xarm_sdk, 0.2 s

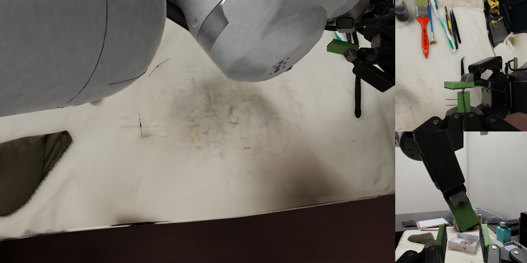R 414 -226 232, 17 95 27, 98 -18 1, 44. L 417 -231 256, 37 -40 -84, -16 -92 37, 0. Camera -10 -3 841, 39 -2 -92, 0 -100 2
right.set_servo_cartesian([413.6, -226.0, 232.3, 1.3, -74.2, -101.3])
right.set_gripper_position(431)
left.set_servo_cartesian([417.4, -230.9, 256.0, 156.2, -23.9, 0.4])
left.set_gripper_position(4)

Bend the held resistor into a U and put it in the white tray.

right.set_servo_cartesian([413.3, -229.8, 234.1, 1.3, -74.2, -101.4])
right.set_gripper_position(424)
left.set_servo_cartesian([422.8, -191.6, 254.9, 157.8, -22.5, -2.2])
left.set_gripper_position(0)
